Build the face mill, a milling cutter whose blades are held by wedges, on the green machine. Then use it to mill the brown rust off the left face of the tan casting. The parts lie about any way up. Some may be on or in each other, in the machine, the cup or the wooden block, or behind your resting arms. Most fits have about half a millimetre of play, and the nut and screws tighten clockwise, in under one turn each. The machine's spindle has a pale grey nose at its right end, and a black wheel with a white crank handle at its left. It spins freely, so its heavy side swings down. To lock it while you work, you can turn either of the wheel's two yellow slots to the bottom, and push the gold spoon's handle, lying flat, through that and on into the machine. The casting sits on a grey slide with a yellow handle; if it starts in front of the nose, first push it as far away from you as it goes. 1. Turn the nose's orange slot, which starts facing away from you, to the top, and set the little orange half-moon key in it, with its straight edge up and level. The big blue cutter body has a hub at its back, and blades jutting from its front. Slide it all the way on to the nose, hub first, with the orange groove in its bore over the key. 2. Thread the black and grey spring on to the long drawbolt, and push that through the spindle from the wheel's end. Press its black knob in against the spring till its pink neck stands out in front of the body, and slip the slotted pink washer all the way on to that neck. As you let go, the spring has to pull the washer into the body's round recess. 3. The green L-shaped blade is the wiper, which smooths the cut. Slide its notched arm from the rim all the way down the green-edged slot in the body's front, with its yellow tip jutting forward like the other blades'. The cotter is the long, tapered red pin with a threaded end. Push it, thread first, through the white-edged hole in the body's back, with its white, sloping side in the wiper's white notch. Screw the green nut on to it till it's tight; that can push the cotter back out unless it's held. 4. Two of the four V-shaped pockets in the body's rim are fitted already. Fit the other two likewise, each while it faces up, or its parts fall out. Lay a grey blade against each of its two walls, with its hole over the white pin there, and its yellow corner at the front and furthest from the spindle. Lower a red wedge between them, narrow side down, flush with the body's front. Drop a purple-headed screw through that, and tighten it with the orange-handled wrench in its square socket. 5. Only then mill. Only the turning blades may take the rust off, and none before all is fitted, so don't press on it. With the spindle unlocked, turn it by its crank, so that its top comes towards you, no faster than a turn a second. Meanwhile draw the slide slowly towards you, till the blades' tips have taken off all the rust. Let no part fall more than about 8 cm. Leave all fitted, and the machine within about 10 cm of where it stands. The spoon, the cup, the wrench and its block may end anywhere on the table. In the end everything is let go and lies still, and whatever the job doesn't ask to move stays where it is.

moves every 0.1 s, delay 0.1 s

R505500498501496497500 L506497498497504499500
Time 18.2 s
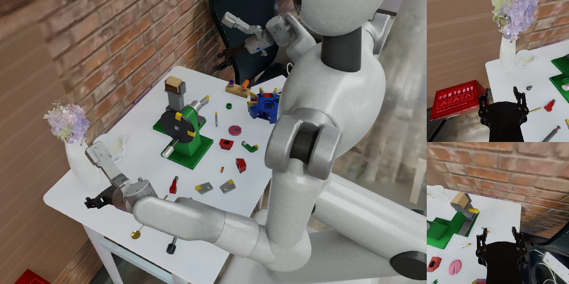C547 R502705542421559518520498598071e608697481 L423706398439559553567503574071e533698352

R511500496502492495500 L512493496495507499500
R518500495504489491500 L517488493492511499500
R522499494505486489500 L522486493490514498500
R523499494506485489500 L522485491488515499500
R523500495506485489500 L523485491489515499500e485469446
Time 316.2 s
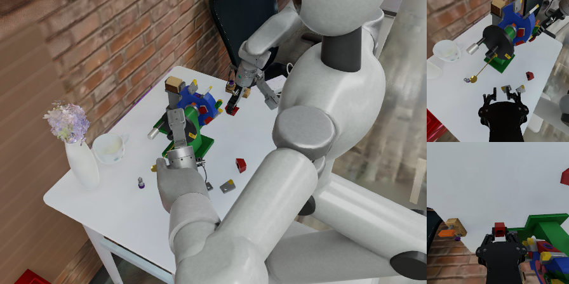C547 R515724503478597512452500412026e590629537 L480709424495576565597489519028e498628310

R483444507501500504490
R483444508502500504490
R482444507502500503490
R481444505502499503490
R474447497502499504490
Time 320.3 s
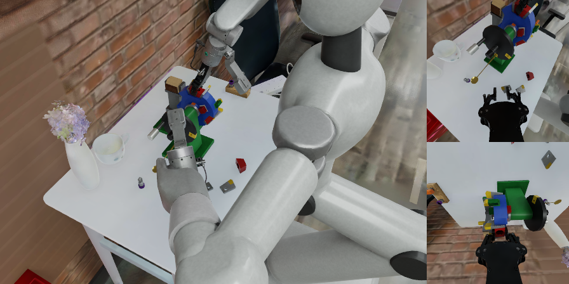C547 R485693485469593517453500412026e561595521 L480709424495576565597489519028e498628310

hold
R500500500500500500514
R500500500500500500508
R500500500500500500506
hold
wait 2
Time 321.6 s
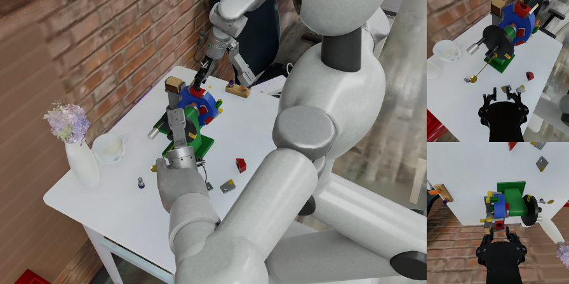C547 R488684484469594517453500412034e565592521 L480709424495576565597489519028e498628310

hold
hold
hold
R506500512499500498510
R510499523498500497510
R511503531498501497507
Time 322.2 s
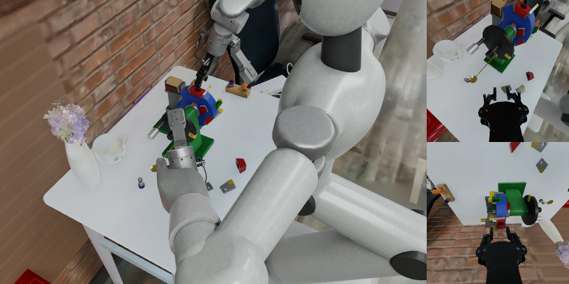C547 R490684486471594516454500411040e568592522 L480709424495576565597489519028e498628310

R511508533498501497500
R511509530498501496500
R511513528498501496500
R511517529498501497500
R512518527497501497500
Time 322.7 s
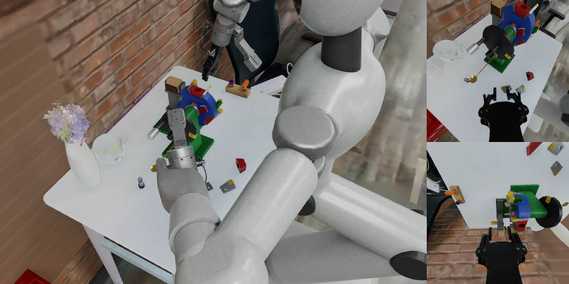C547 R497689503477596513454501411044e578597529 L480709424495576565597489519028e498628310

R511519527497501496500
R511520528498501496500e513523512
R511519526498501496500e513525512
R513521525497501496500
R512522527497501496500
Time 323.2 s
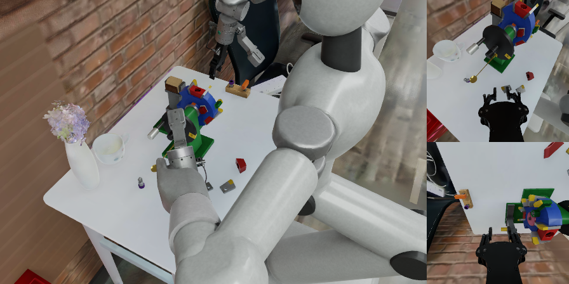C547 R502698516483598509455501411044e584606533 L480709424495576565597489519028e498628310

R512520526498501497500
R512520527498501497500e509519506
R513521527497501496500e508520506
R512521525497501496500
R512520525498501496500
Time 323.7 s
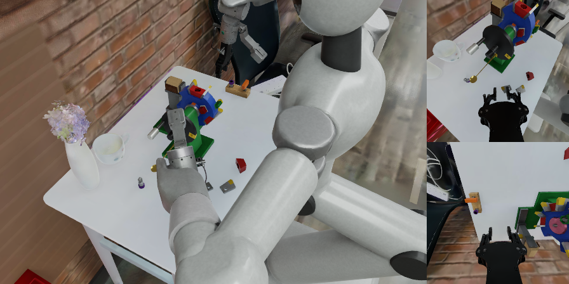C547 R507707528489599506455500411044e588613536 L480709424495576565597489519028e498628310

R512521527498501496500
R512520526498501496500
R512520525498501496500
R511518523499501496500
R510516520499501497500
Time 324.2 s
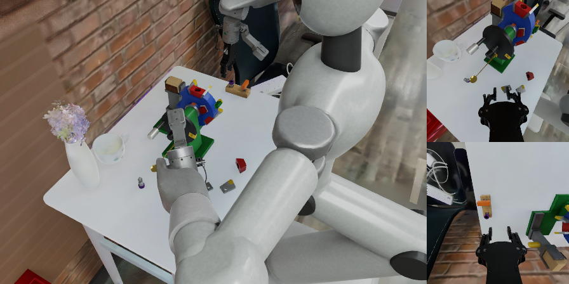C547 R513717542495600503454500411044e588617537 L480709424495576565597489519028e498628310

R508513515499500498500e499509501
R505508510
R505507508499501498500
R504506508
R503506507
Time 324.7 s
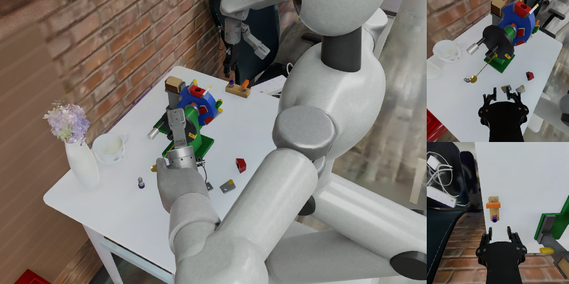C547 R516720547498600502454500411044e587620537 L480709424495576565597489519028e498628310

R502505505499500499500
R502505505
R502504506
R503504505
R502504505500500499500
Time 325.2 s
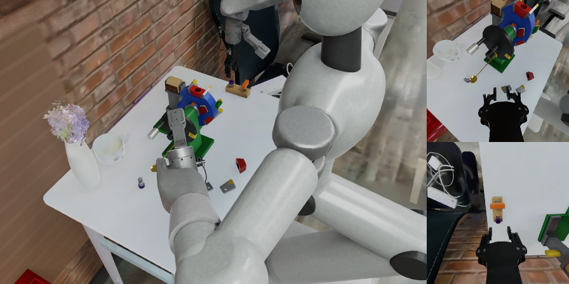C547 R517723550499600501454500411044e587621537 L480709424495576565597489519028e498628310

R502503503e496497499
hold
hold
hold
hold
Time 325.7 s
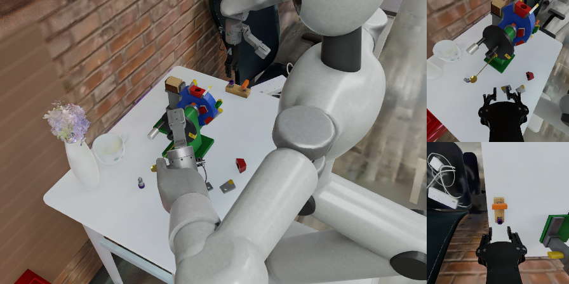C547 R517723550500600501454501411044e585621537 L480709424495576565597489519028e498628310

hold
R499509499499499500500
R499517499
R501518498500499500500
R501515498
R500512498
R500510500
